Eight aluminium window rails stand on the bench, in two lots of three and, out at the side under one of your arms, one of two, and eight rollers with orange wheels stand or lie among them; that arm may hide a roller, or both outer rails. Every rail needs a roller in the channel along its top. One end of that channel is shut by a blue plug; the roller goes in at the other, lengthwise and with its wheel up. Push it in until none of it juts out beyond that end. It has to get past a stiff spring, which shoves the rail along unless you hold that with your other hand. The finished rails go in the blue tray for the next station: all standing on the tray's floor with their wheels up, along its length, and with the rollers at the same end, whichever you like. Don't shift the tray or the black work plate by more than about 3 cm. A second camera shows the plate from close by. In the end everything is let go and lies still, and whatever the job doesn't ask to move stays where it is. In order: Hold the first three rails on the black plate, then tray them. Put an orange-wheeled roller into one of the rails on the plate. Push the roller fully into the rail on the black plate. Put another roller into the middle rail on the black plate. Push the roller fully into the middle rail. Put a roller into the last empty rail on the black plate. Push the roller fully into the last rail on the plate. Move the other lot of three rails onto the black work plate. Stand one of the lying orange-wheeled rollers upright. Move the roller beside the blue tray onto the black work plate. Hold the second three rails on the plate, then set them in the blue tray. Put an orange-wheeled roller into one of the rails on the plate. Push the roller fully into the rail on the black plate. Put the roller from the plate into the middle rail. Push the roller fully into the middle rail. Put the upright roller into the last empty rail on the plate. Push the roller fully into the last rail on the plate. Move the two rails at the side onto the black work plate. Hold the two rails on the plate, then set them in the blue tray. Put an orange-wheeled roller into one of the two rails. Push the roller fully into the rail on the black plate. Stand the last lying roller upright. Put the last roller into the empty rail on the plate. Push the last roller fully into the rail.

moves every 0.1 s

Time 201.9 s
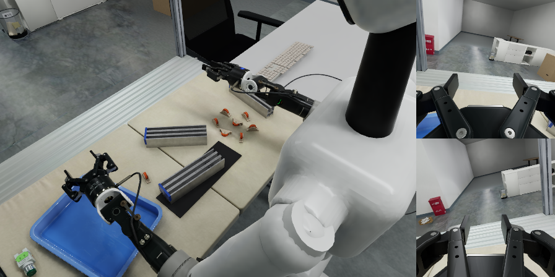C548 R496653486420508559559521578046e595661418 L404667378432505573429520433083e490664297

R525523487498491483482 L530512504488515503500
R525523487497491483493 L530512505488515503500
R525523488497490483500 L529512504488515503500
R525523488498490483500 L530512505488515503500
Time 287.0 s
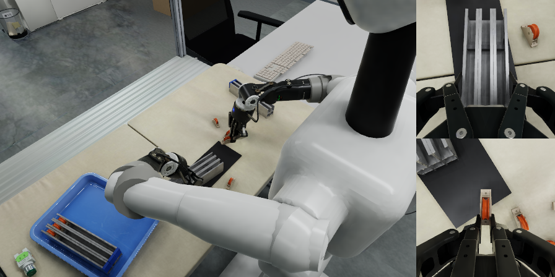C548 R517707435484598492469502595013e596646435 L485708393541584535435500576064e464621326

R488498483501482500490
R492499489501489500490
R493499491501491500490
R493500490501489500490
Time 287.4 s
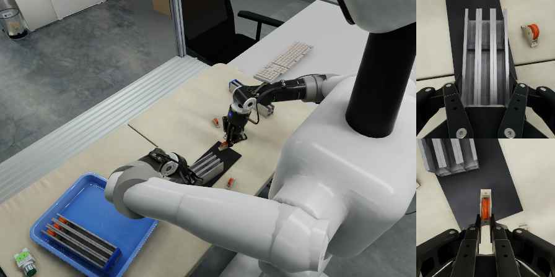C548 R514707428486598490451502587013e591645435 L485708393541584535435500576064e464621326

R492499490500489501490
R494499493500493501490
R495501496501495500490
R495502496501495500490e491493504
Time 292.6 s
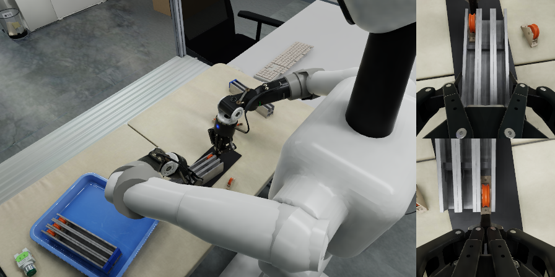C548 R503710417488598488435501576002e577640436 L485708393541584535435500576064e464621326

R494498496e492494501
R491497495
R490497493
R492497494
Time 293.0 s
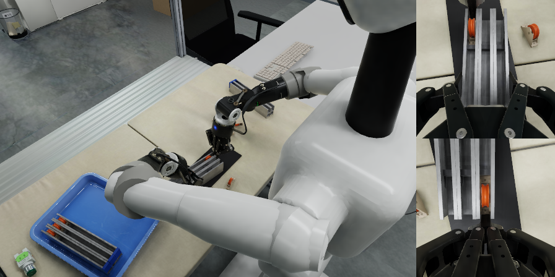C548 R502710416488599488435501576002e574639435 L485708393540584535435500576064e464621326

R495498496
R496498496
R496498496
R496498496
R496498496
R496498496
R496498496
R496498496
R496498496
R496498496
R496498496
R496498497
R497498497
R503499502
R510500509
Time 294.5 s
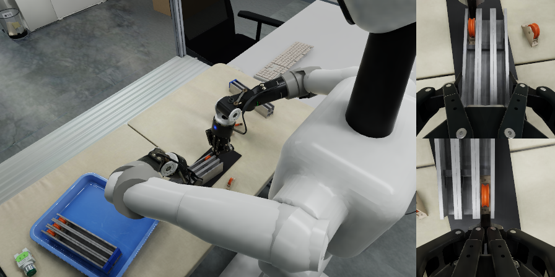C548 R502710416488598488435501576002e575638436 L485708393540585535435499576064e464621326

R511488509499497500526
R509476508500495499526
R509476493501492501516
R514484480501490501500
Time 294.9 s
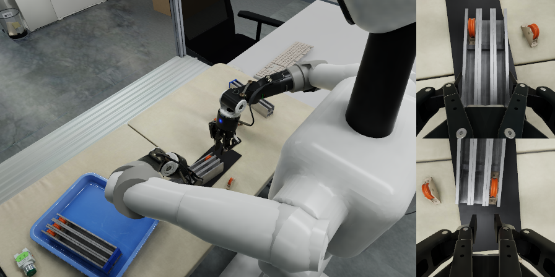C548 R505703416488598486429502571027e578635439 L485708393540584535435500576064e464621326

R513492481500493500500
R513498480500494499500e502497503
R515501473501492499500e501499501
R514500473501492500500
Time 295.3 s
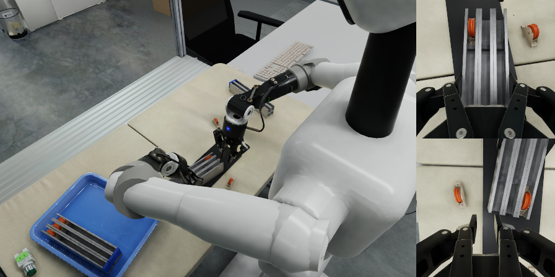C548 R511700404490598485421501561027e580635440 L485708393541584535435500576064e464621326

R513502476500493500500
R512504478500493499500
R510504482500494499500
R507503485500496500500
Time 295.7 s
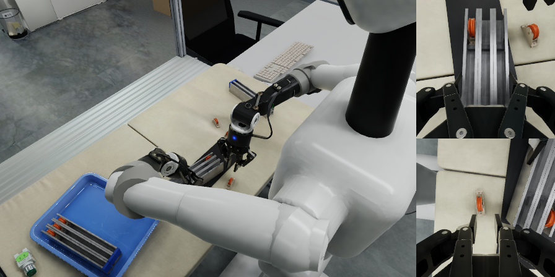C548 R516701395492598484416502554027e580637439 L485708393541584535435500576064e464621326

R505503493
R503506497500498500500
R501509500501498500500
R501510501501498499500
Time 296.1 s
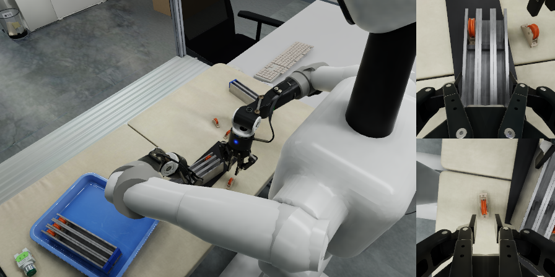C548 R516703393492598484414501551027e580638438 L485708393541584535435500576064e464621326

R502509500
R502509500500498499500
R502509500
R501508501500498500500
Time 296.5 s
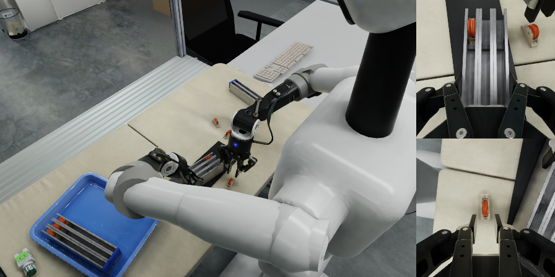C548 R516706393493598483413502549027e580639437 L485708393541584535435500576064e464621326

R501505501
R501502501
hold
R501501501
R501501501
R501501501
R501501501
hold
R500508501
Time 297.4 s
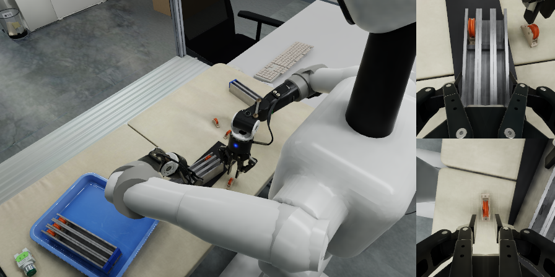C548 R517708393493598484412502548027e580639437 L485708393541584535435500576064e464621326

R500515501501499500500
R501517499
R501516498
R500513499
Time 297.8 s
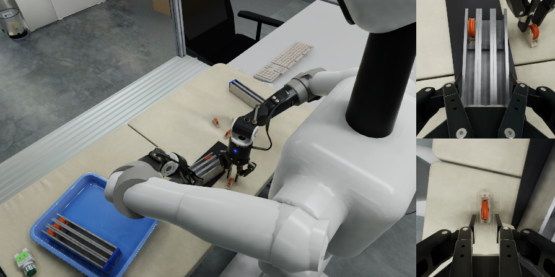C548 R517714394493599484412501547027e579642435 L485708393541584535435500576064e464621326

R500510499e495498500
R500505499e496496502
R498499501
R498498500500500500478
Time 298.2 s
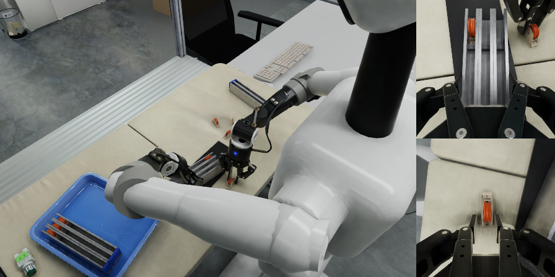C548 R517716393493598484412502547027e578641435 L485708393541584535435500576064e464621326

R498499500500500500478
R499499501500500500488
R499499501500500500493
R499499501500500500493
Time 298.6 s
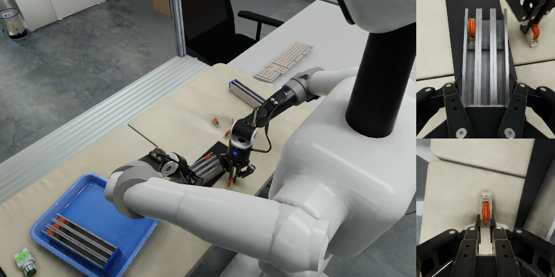C548 R517716393493599484412502547014e578641435 L485708393541584535435500576064e464621326

R499499500500500500493
R499486500500502500490
R499473500500504501490
R497461507500508502490
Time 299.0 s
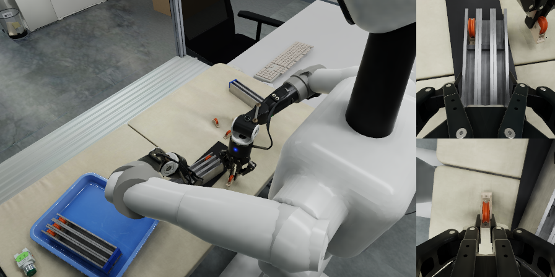C548 R517709393493599484414502551014e579639437 L485708393541584535435500576064e464621326

R498457512500511501490
R497472524500510501490
R497490533500508501490
R498497535500508500490
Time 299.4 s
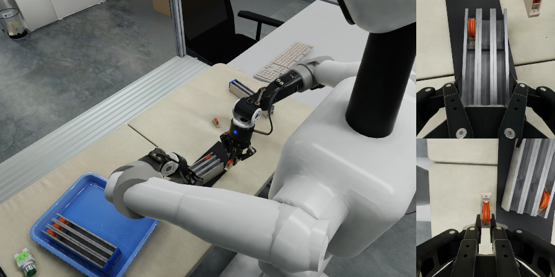C548 R516701401491598485421502561014e583634441 L485708393541584535435500576064e464621326

R498498535500509500490
R497498534501508500490
R498498529501507500490
R498498517500504501490
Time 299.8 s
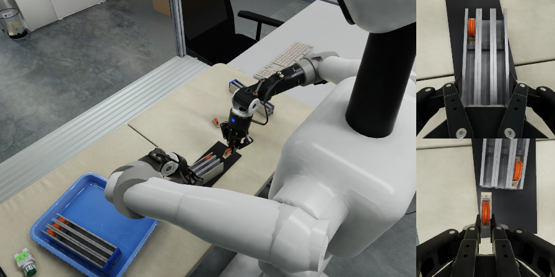C548 R516700415490599486428502569014e586631443 L485708393541584535435500576064e464621326

R497505510500504501490
R495510508500504501490
R496511505500504500490
R497509504500503500490
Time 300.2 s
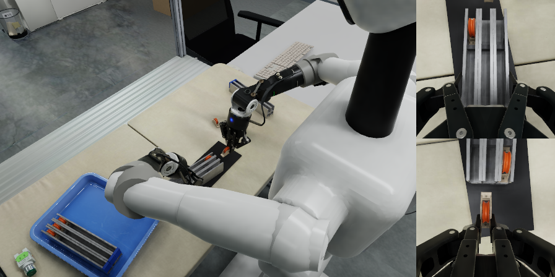C548 R514703418488599487432501573014e586632443 L485708393541584535435500576064e464621326

R498505502
R498505500500501500490
R498506498500501500490
R498507497499502500490
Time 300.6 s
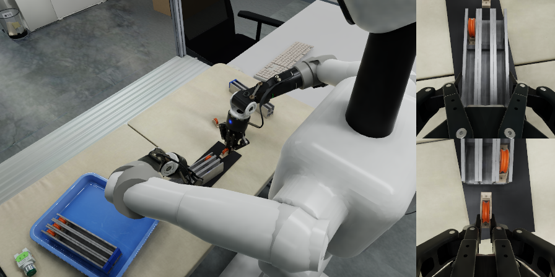C548 R514706419488598488433501575014e585633442 L485708393541584535435500576064e464621326

R498507498
R498506498
R498503499
hold
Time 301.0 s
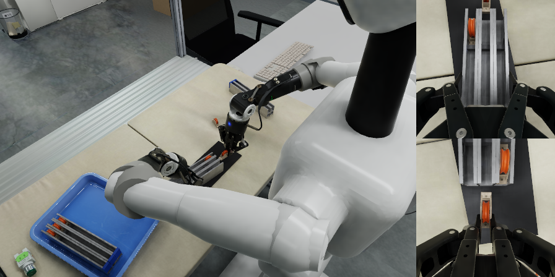C548 R513708418488598487434502575014e585635441 L485708393541584535435500576064e464621326

hold
hold
R497499497
R495499496500499500490
R494499495
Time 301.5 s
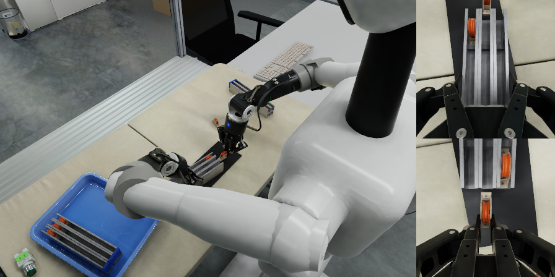C548 R512708417488598487434502575014e584635441 L485708393541584535435500576064e464621326

R494499496
R494499496
R495499497
R497499499
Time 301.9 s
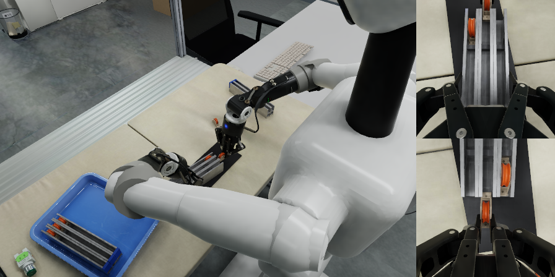C548 R510708415488598487433502574014e582635440 L485708393541584535435500576064e464621326

hold
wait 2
R497501497
R493503495
R489502491
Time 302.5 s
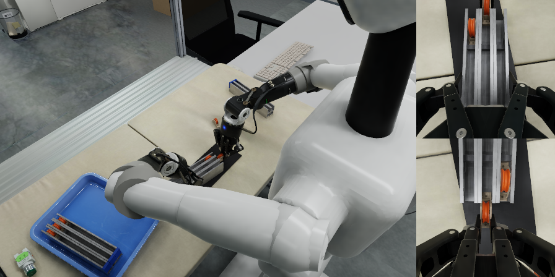C548 R509709414488598487434502575014e580636439 L485708393541584535435500576064e464621326

R487500489
R491499493500499501514
R497500498500500500510
R499500500500500500507
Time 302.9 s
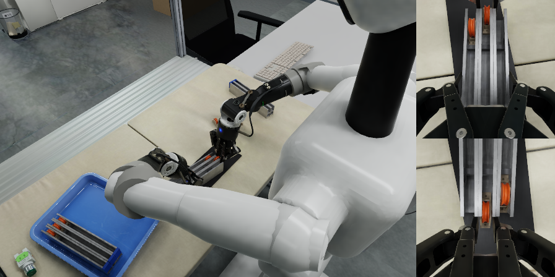C548 R506709412488598487433502575022e577637438 L485708393541584535435500576064e464621326

hold
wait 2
R509502508500501500500
R516505514
R516505513
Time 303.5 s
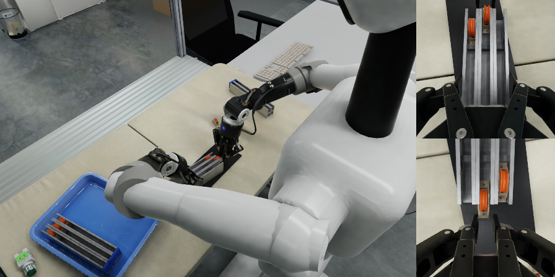C548 R509710415488598487434502575023e580636439 L485708393541584535435500576064e464621326

R508503505500501500483
R503501501500501500483
R502501500500500500491
hold
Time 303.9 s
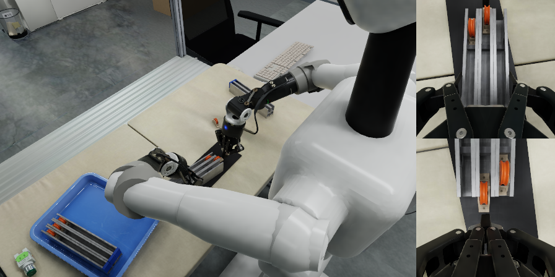C548 R510710416488598487434502575002e581636440 L485708393541584535435500576064e464621326

hold
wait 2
R495499495
R490499492
R488499491
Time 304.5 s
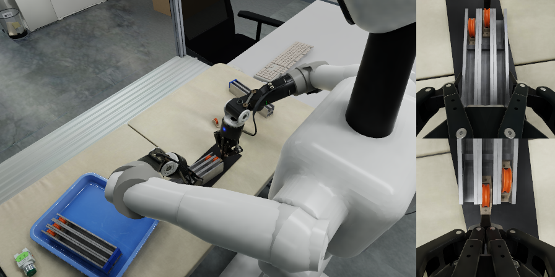C548 R509710414488598487434502575001e580637439 L485708393541584535435500576064e464621326

R490498493
R494498496
R494498497
R492498495
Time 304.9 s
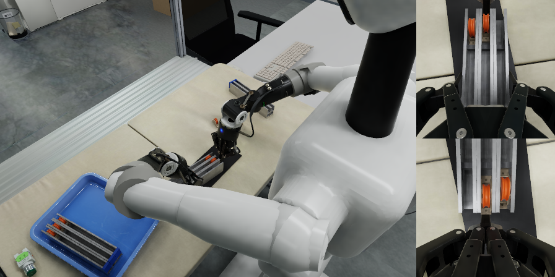C548 R507710413489599488434502575001e578637438 L485708393541584535435500576064e464621326

R491497493
R491497493
R493498494
R494498495
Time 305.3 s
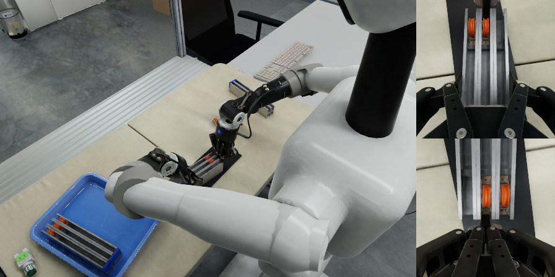C548 R505710412489599488435502576001e576637437 L485708393540585535435500576064e464621326

R495497495
R495497495
R495497495
R495497495
R495497495
R495497495
R495497495
R495497495
R495497495
R495497495
R495497495
R495497495
R502499501
R509500507
R512495516500500500527
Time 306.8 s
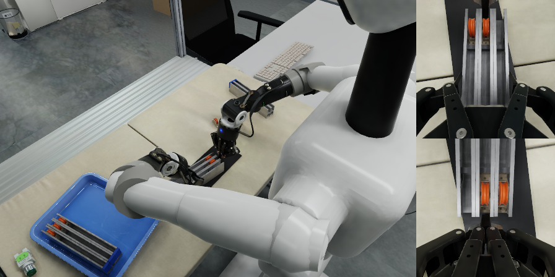C548 R507710413488598487434502575006e578637438 L486708393541584535435500576064e464621326

R513490523501500500527 L497500499
R510491530500500501517 L497500499
R509496535 L497500500
R508499533 L497500500
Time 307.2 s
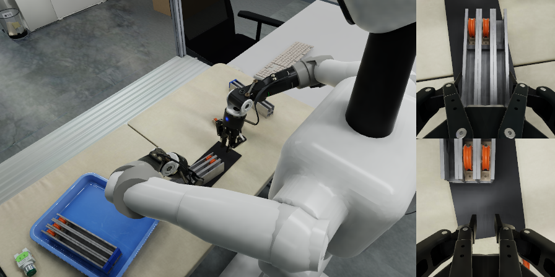C548 R511708425488598486433502575028e584633442 L486708393541584535435500576064e464621326

R508499532 L497500500
R509498535 L498500500
R508498534 L498500500
R507498530 L498500499
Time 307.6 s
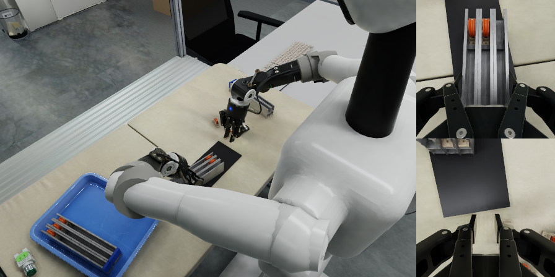C548 R515708437488598486433502575028e586630444 L486708393541584535435500576064e464621326

R506498526501502500500e499486506 L498500499
R505498523e497484506 L498500500
R503497520 L498500500
R501498512 L498500500
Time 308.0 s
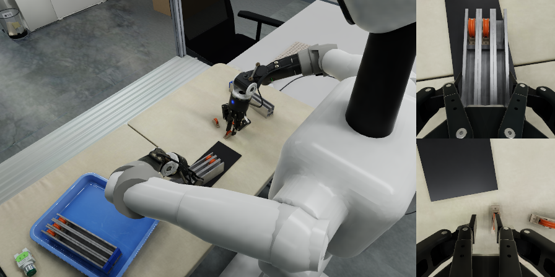C548 R517707445488598487435502576028e586625446 L486708393541584535435500576064e464621326

R502500510
R502500510 L498500500
R502500510e495488503
R502500509e494487504
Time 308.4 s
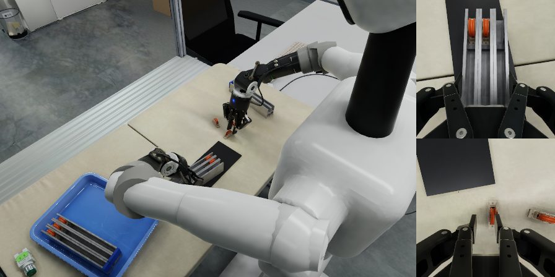C548 R518708447488598486434502576028e586624447 L485708393541584535435500576064e464621326

R501497512
R501498510
R501500508
R501500505
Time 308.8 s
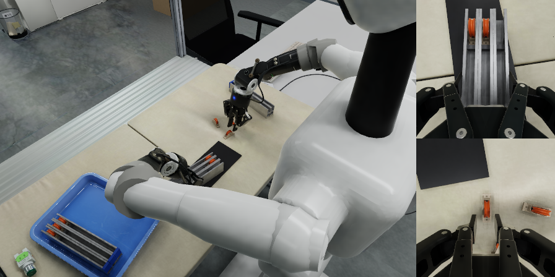C548 R518708451487598487435502576028e585622447 L485708393541584535435500576064e464621326

R500499502e496493501
Re496493501
R498498502
R498499500
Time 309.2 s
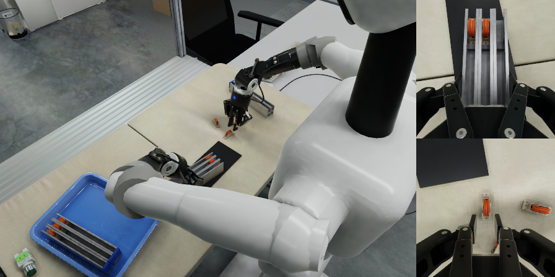C548 R519708451488598487435502576028e584621447 L485708393541584535435500576064e464621326

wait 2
R498506500
R498513499
R500517499
R501518499
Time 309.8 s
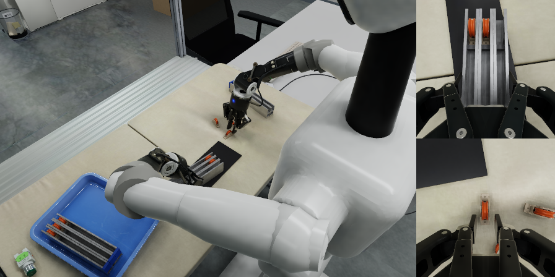C548 R518712451487598488435501576028e582623446 L485708393541584535435500576064e464621326

R501514499e489500497
R501511499e489496499
R498503503
R498500502
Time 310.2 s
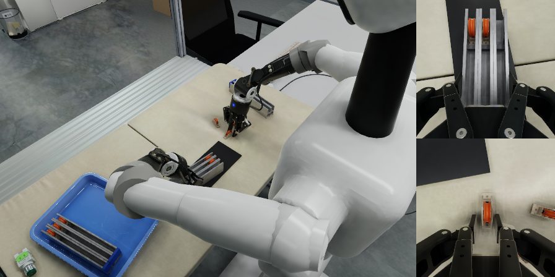C548 R519716451488598487435502576028e580623446 L485708393541584535435500576064e464621326

R498499501500500500478
R499499500500500500478
R499499500500500500488
R499499500500500500493
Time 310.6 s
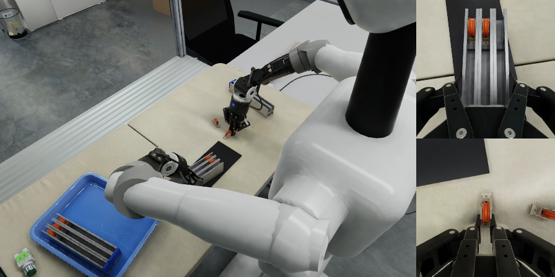C548 R518716451488598487435502576014e580622446 L485708393541584535435500576064e464621326

R500499501500500500493
R500500501500500500493
R499486496
R499472492
R498477482
R499490472
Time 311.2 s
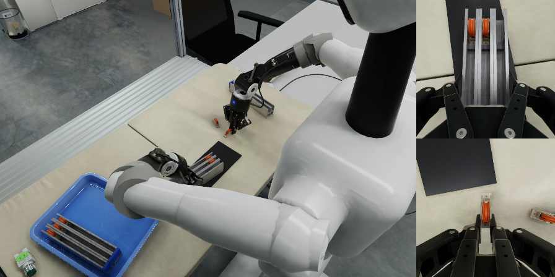C548 R518709446488599488435501576014e583618448 L485708393541584535435500576064e464621326

R500497464
R500498478
R501499477
R501500470e498499500
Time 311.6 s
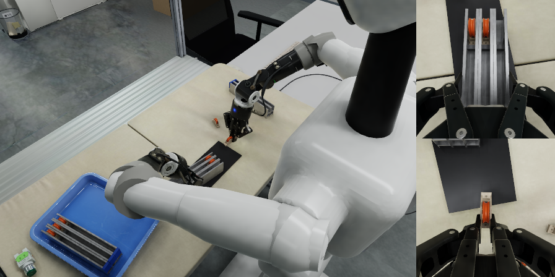C548 R518708433488598488435501576014e584618448 L485708393541584535435500576064e464621326

R501500465e496501499
R499499479
R499499482
R499500480
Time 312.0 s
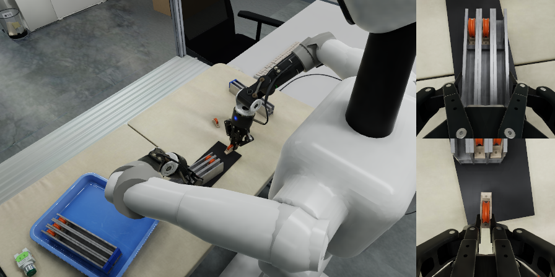C548 R518708425488599488435501576014e583619448 L485708393541584535435500576064e464621326

R499500479
R499500484
R500500488
R498500490
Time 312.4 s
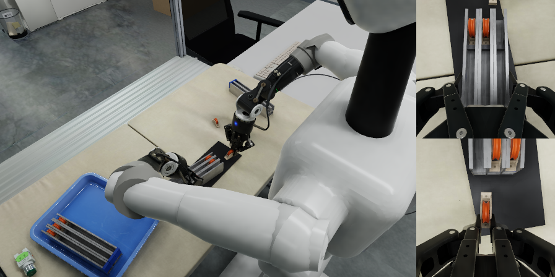C548 R518708419488598488435501576014e582620447 L485708393541584535435500576064e464621326

R497500491
R496500492
R496500492
R496500492
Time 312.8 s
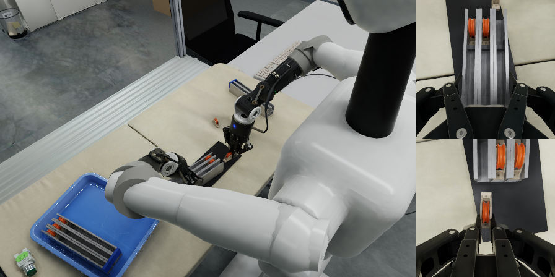C548 R517708416488598488435501576014e580621446 L485708393541584535435500576064e464621326

R497500494
R498500497
hold
hold
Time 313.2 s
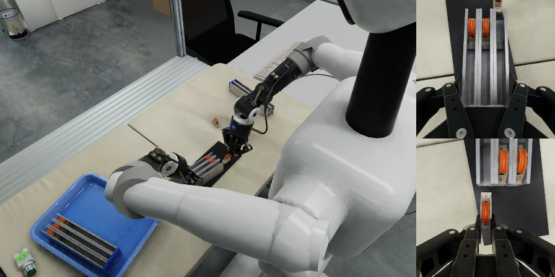C548 R516708414488598487434501575014e579621446 L485708393541584535435500576064e464621326

hold
R498500497500499500490
R496500495500498500490
R497500497
R496500498
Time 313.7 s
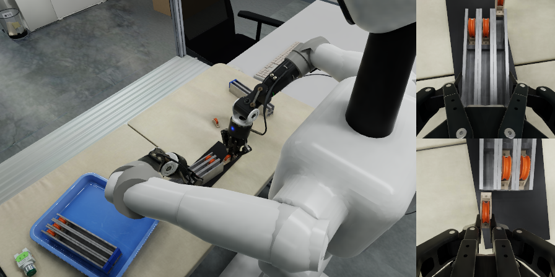C548 R515708413488598487433502574014e578621445 L485708393541584535435500576064e464621326

R495499497
R494499495
R495499497
R497500499
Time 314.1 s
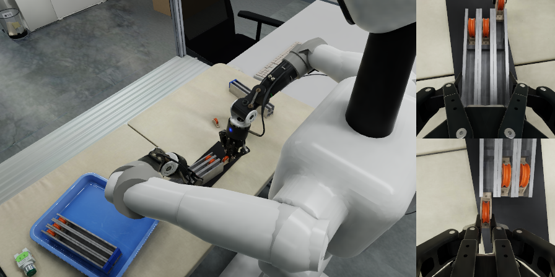C548 R513708411488598487433502574014e576622445 L485708393541584535435500576064e464621326

hold
hold
hold
R496501498
R493502495
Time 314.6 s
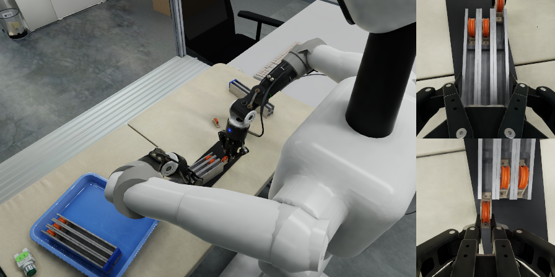C548 R512708411488598487433501574014e575622444 L485708393541584535435500576064e464621326

R490502491
R488501489
R492500492500500500514
R497500497500500500510
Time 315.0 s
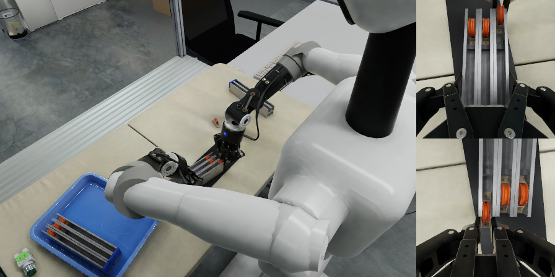C548 R509709408488598487433501574019e571623442 L485708393541584535435500576064e464621326

R500500500500500500507
hold
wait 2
R509503508
R516505514500502500500
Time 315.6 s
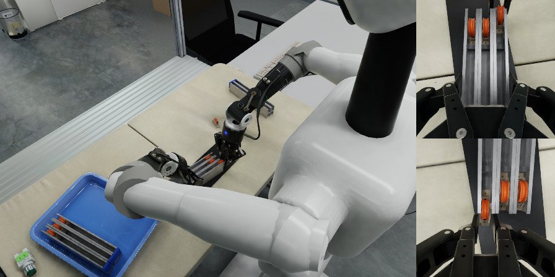C548 R510709410487598487433501575023e573623443 L485708393541584535435500576064e464621326

R517506513
R508503506500501500483
R503501501500500500483
R501500500500499500491
